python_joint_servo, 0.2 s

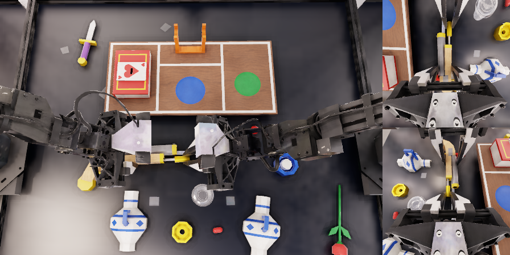R joints 1 21 39 -2 -18 1, -11 10 19, -4 75 -67, 100 4 -1, 13. L joints -2 4 49 5 18 -9, -3 131 17, 1 -33 -94, -100 -5 0, 39. Camera -131 -2 693, 27 1 -96, 0 -100 -1
right.servo_j([0.017, 0.370, 0.674, -0.038, -0.311, 0.020])
right.gripper.move(0.013)
left.servo_j([-0.040, 0.068, 0.855, 0.088, 0.307, -0.164])
left.gripper.move(0.039)

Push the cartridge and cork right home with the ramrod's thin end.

right.servo_j([0.024, 0.375, 0.646, -0.017, -0.305, 0.008])
right.gripper.move(0.000)
left.gripper.move(0.025)
